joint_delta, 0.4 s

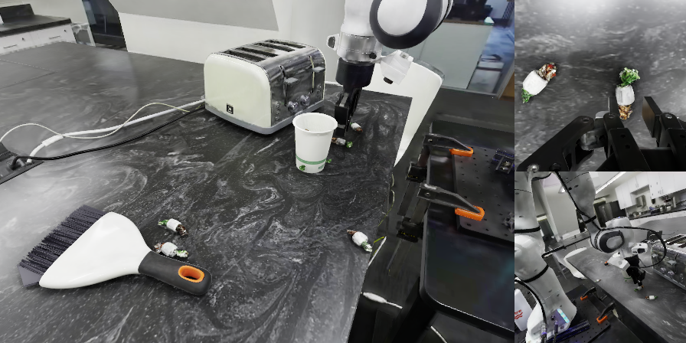R joints -18 17 5 -154 -2 172 -8, 395 -85 44, 1 0 -100, 6 100 0, 29. Camera 305 581 385, 35 -73 -59, -90 -43 0

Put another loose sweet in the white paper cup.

R499497501497501497500501
